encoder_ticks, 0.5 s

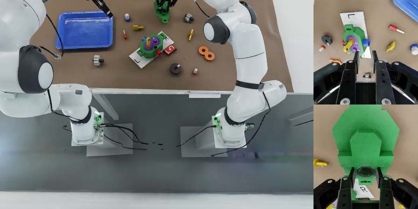R joints 21 54 5 -51 12 94 9, 625 -32 61, -30 17 -94, 22 -94 -24, 41. L joints -3 -24 -9 -131 -32 106 -124, 414 239 259, -6 -45 -89, 80 52 -31, 25. Camera -281 14 1001, 31 -1 -95, 1 -100 1
2292,2658,2109,1466,2186,3112,2152,41,2018,1778,1940,557,1688,3249,640,25

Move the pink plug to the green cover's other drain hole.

2295,2679,2096,1459,2165,3130,2144,1,2028,1765,1939,554,1710,3241,618,24
